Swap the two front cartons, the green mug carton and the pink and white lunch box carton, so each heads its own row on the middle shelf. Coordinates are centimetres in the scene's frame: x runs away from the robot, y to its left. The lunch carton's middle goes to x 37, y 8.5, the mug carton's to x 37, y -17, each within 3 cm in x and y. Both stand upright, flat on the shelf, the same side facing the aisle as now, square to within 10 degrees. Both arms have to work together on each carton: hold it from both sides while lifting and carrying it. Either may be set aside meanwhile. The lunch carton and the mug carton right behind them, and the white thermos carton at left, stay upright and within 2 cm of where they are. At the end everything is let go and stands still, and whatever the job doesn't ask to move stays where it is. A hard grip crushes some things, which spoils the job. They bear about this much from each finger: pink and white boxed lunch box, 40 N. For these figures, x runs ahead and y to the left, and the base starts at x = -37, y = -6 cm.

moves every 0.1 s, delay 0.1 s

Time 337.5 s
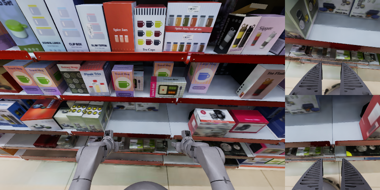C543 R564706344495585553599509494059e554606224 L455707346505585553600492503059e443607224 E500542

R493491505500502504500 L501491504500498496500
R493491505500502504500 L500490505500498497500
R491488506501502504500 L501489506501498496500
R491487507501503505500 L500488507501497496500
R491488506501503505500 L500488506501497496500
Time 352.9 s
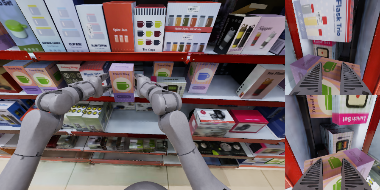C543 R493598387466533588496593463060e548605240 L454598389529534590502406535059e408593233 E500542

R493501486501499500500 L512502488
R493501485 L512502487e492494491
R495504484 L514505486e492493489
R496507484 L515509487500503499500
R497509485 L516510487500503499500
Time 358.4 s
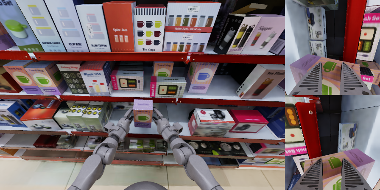C543 R523662378468524592496596474060e566607222 L485662379530525592502403525059e427603229 E500542

R494510498502497500500 L514511500
R495511497502498501500 L515512500e512504507
R495511497502498501500 L515512500502502500500e512504507
R495511498502497501500 L515512500502502499500
R493506498 L513507500
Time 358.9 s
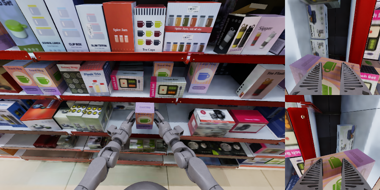C543 R526668377467521592497597477060e566608225 L487669379530522593502403522059e431605232 E500542

R492506499e494500506 L512507502
R492509500e492500508 L512509502
R492512501 L513512503501502500500
R493511502 L513511503
R492510502502498500500 L513511503
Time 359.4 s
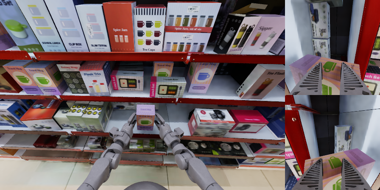C543 R527674378467521592496597477060e565608229 L489674380530521593502402522059e433605237 E500542

R491509501 L511510503
R490510503499498500500 L510511505
R490510505497498500500 L510511507498502499500
R489510505497498501500 L509511508496502499500
R489510505497498502500 L509510507496502499500
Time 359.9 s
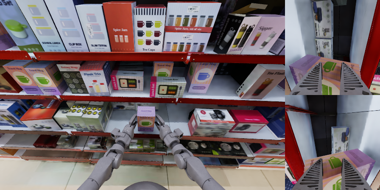C543 R528680380468523592497597475060e563608235 L490681382530523592502403524059e435605243 E500542

R488508504497498502500 L509508506497502500500
R489507504497498501500 L509507506498502500500
R489507503497498501500 L509507505498502499500
R489506503498498501500 L510506505498502499500
R489504503498498501500 L510505504498502499500
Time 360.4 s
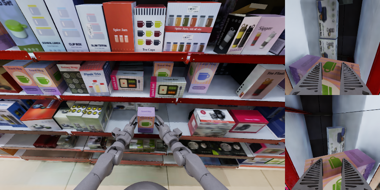C543 R528686383467527591497595470060e562608240 L490686385530528591503404529059e436605248 E500542

R489503502498498502500 L510504504498502499500
R489503501499498502500 L509504503
R489501500 L510501502
R490500500 L510501501499502499500
R489501500499498501500 L509502501
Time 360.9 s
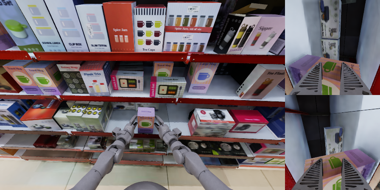C543 R528689384467529590496595468060e561607244 L490689386531530590503405531059e437604251 E500542

R489502500 L509503501499501499500
R489501500 L510502501e505501502
R489501499 L509501501499502499500
R489501499499498501500 L510501500
R489500499 L509501500
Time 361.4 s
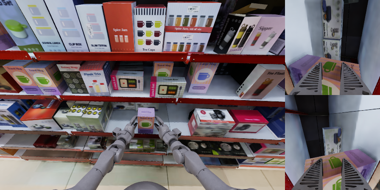C543 R528691385468531589497594466060e561607246 L490691387531532590503406533059e438604252 E500542

R488499499 L509500501
R489499499 L509500501
R489500499 L510500501499502499500
R489500499 L510500500
R489499500 L509499501
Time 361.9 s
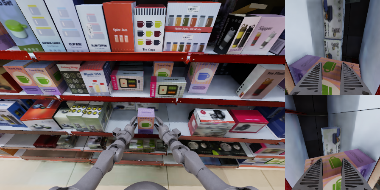C543 R528692385468532589497594465060e560607247 L490693387531533589503406534059e438604254 E500542

R489499499499498502500 L509499501
R489499499 L509499501
R489500499 L510500500
R490500499 L510501500
R490501498 L511501499499502499500
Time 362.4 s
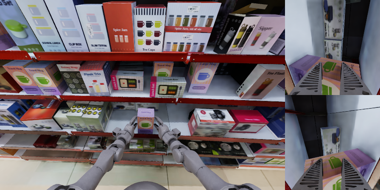C543 R528693386467532589496593465060e560606249 L489693388530533589503406533059e439604255 E500542

R490501498 L511502499
R490501498 L510502498
R490501497 L510502497
R490500497 L510501497
R490500497 L510501497
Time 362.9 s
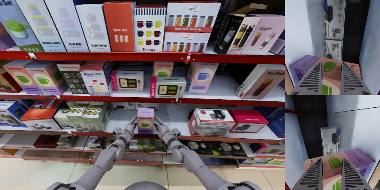C543 R528693386467532589496594465060e560606250 L489693388530533589503406534059e439603256 E500542

R490500497 L510501497
R491500497 L510501497
R491500497 L510501497
R491500497 L510501497
R491500497 L510501497
R491500497 L510501497
R491500497 L510501497
R491500497 L510501497
R491500497 L510501497
R497500497499498500500 L504501498498502499500
R503500498498498501500 L499501499
R509501498 L494501500
R510501499 L494501501
R509495499 L496495501
R508489499501501499500 L499488501501500500500
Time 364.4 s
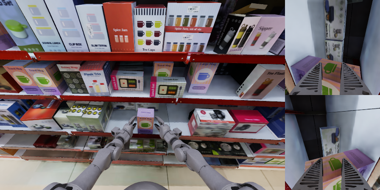C543 R529693386465533588496593463060e562606249 L487693388532534588503407535059e437603255 E500542

R508488497 L500487498
R510490497502501499500 L498488497501499500500
R510489497 L498488498502499500500
R510489497502502500500 L498489498
R510489497 L498489498502499500500
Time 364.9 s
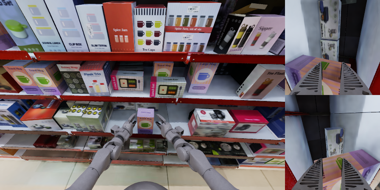C543 R531685385465530589496594466060e565607243 L488686388532532589502406533059e435604250 E500542

R510489497502501499500 L498488498
R509492498 L498492498
R509493498 L498491499501500501500
R509490498501501499500 L498490499502499501500
R510488498502502500500 L498488499
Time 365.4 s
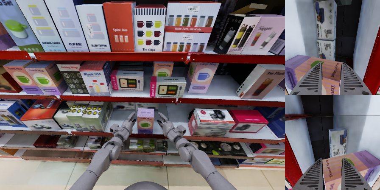C543 R534679385466528590496595469060e567608238 L487680388531529591502405530059e434605245 E500542

R510489497 L498488498502500500500
R510489497501501499500 L498487498
R510489498502501499500 L498488498502500500500
R510489498e499500491 L499488499e503502489
R510488498502502499500 L498488499502499500500e504502489
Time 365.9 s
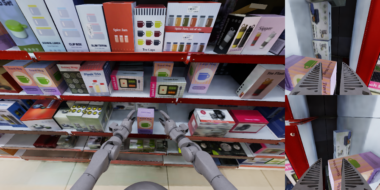C543 R537673384468525591496596472060e569608233 L486673387530526592502404526059e433605241 E500542

R502492496 L505491497
R505493497501500500500 L504492498
R510491499502501499500 L502490499501500501500
R510489498 L501488499502499501500
R510489498502501499500 L500489499
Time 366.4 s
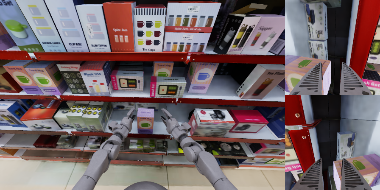C543 R539666384468522592496597476060e569608230 L486666387529523593502403523059e434606237 E500542

R512489498 L502489499502500500500
R512489498502501500500 L501488500
R511489498 L501489499502499501500
R509491498501501500500 L500490500
R509491499501501499500 L503492499501500500500
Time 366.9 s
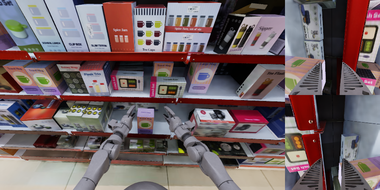C543 R544660383470519593496598479060e571608227 L487660387528520594502402520059e434606234 E500542

R511491499501501499500 L504490500502500500500
R511493500 L504493500
R512494500501501500500 L505492501
R513492500 L506491501501499500500
R513490500502500500500 L507491501
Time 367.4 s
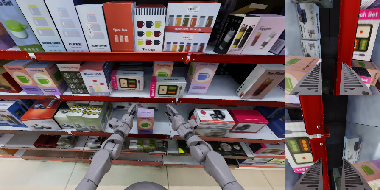C543 R547656384471517594496598481060e573608225 L489656387528518594501402518059e435606233 E500542

R512491499 L507491501502500500500
R512491500502500499500 L507491501
R512491500 L507490501502500501500
R513491500501501500500 L507490501
R513491500501501500500 L507491501501499500500
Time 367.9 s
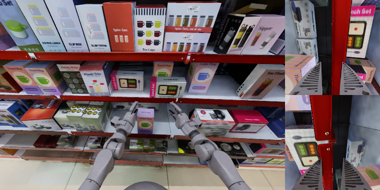C543 R554650384471514595496599484060e576607225 L492650388527515595502401515059e437606232 E500542

R508495499 L505494501
R509495499501500499500 L505494501
R511493499 L506492501501500501500
R513490500502501500500 L508491501502500500500
R512491500e501500499 L507491501
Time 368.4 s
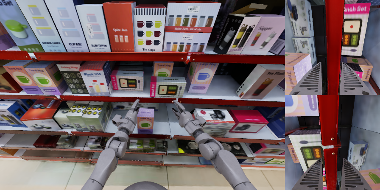C543 R558646385472512595497599486060e578607224 L495647388527513595501401513059e439607232 E500542

R512491500 L507490501502499500500
R511491500501500500500 L507490501e510502498
R511491500502500499500 L507491502502500500500
R513491500 L508491502
R509494500 L507494501
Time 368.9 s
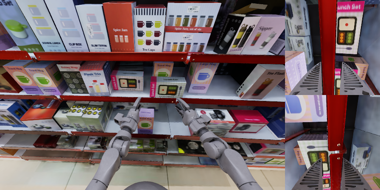C543 R563641385472510596497599489060e579606224 L498642389526510596501401510059e442607231 E500542

R508494500501500500500 L507492501501500501500
R510492500 L507491501
R513490500502501500500 L507490502502499500500
R512491500 L507491502
R512491500 L507491502
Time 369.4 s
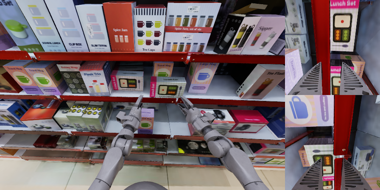C543 R568637386473507596497600491060e582606224 L501637389525508596501400508059e444608231 E500542

R513491500501500499500 L506490502502500500500
R512491500502500499500 L507489502
R512491500 L507490502502499501500
R509495499 L505492503
R509495499501501500500e499500499 L504492503
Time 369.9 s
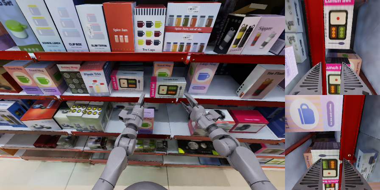C543 R573632386473505596497600494060e584605224 L505633389524505597501400505059e446608232 E500542

R510492500e499500500 L506490503501500500500
R510491500502500499500 L507488503502500500500
R511491500 L507488503
R513492500501501499500 L507488503502499500500
R513491501501501500500 L507488503
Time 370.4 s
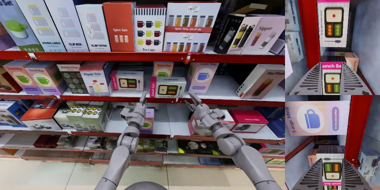C543 R578627387474503597498600497060e586605224 L508628390524503597501400503059e448608232 E500542

R512491501 L507489503502500500500
R512491501502500500500 L506488503
R508494500 L504492502502500501500e507500500
R505497500 L502495502e506500500
R503498500 L503500500
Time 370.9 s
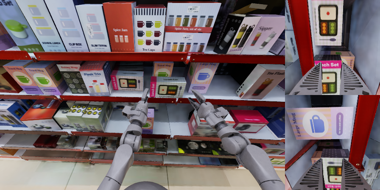C543 R582624387475501597497600499060e587605225 L509624391523500597501400500059e450608233 E500542

R502499500 L503502500
L502502500
L502501500
hold
hold
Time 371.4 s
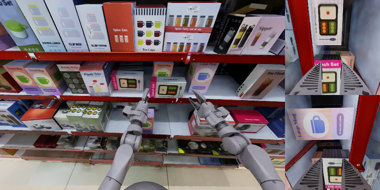C543 R583624387475501597498600499060e587605225 L510624391524501597501400500059e451608233 E500542

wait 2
R499500505 L500501506
R498500509 L501501512
R496501512 L501499516
R496502513 L501498517
R496502513499501499500 L501499516
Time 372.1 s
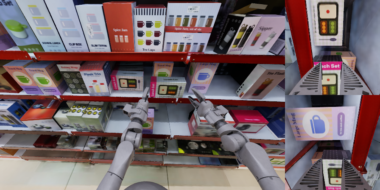C543 R582623390475500597497600499060e587605228 L510624395524501597502400500059e451608236 E500542

R496501513 L501499516
R497500513 L501498516
R498501514 L501497517
R498503514 L501497514
R499502514 L501497511
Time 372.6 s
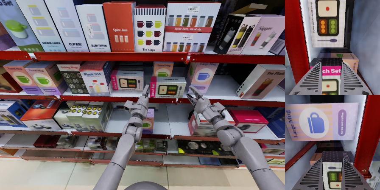C543 R581623396475501597497600499060e586605233 L511625402524501597502400501059e452607243 E500542

R500502515 L501498508
R500502516 L501499506
R499501517 L501499506
R499500517 L501499506
R498501517 L501498506
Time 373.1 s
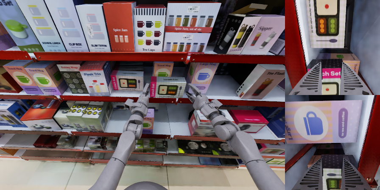C543 R581624404476501597497600498060e585605241 L511625406524501597502400501059e453607247 E500542

R498501516 L501498506
R498500516 L501499506
R497500517 L501499506e496498510
R497500512 L501498505e496498509
R491500506 L503498503
